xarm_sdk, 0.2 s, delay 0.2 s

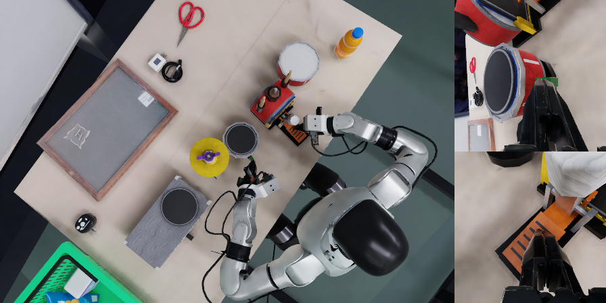R 254 -139 31, 51 57 -65, 75 -67 0, 0. L 261 47 78, 48 -67 -57, -71 9 -70, 0. Camera 257 149 1194, 7 -6 -100, -66 -75 0
right.set_servo_cartesian([254.0, -138.7, 31.4, 179.9, -49.8, 48.4])
right.set_gripper_position(0)
left.set_servo_cartesian([260.5, 46.5, 78.3, -129.2, -25.3, -125.3])
left.set_gripper_position(0)

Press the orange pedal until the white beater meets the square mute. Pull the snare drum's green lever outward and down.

right.set_servo_cartesian([254.4, -137.1, 20.6, 180.4, -49.6, 48.3])
left.set_servo_cartesian([247.9, 46.9, 60.4, -128.9, -24.1, -125.7])
